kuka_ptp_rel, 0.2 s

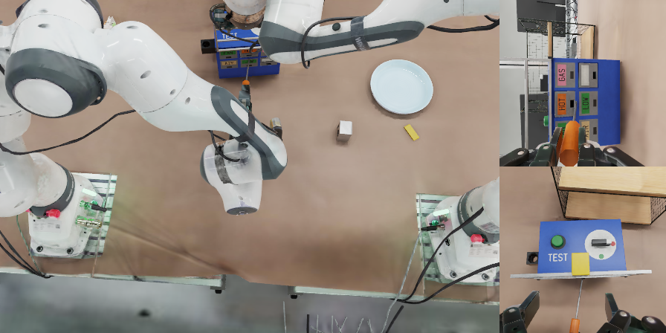R joints 30 22 38 -97 -40 121 80, 377 64 276, 38 1 -92, 8 -100 2, 73. L joints -57 31 -29 -130 95 90 -69, 291 63 128, 98 4 -19, -19 -5 -98, 18. Camera -250 19 1061, 34 2 -94, 6 -100 0

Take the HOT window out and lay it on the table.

R: PTP_REL {A1 5.05, A2 2.41, A3 -4.71, A4 -3.64, A5 -14.44, A6 2.97, A7 13.46}
R: GRIP(74.4)
L: PTP_REL {A1 -0.25, A2 -0.08, A3 0.34, A4 -0.15, A5 0.15, A6 0.18, A7 -0.07}
L: GRIP(0.0)
